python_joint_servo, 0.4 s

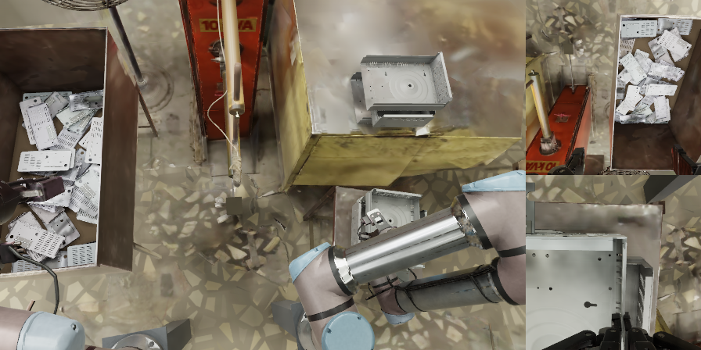R joints 12 -35 148 -208 -80 -61, 245 -522 -87, 20 -5 -98, 26 96 0, 4. L joints 71 -127 111 -102 -81 -15, 373 308 538, 48 0 -88, 1 100 1, 88. Camera 145 -9 1165, 29 -13 -95, -16 -98 9
right.servo_j([0.209, -0.610, 2.583, -3.627, -1.395, -1.073])
right.gripper.move(0.004)
left.servo_j([1.245, -2.210, 1.939, -1.772, -1.417, -0.262])
left.gripper.move(0.088)

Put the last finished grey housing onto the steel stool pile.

right.servo_j([0.210, -0.592, 2.575, -3.637, -1.397, -1.073])
right.gripper.move(0.000)
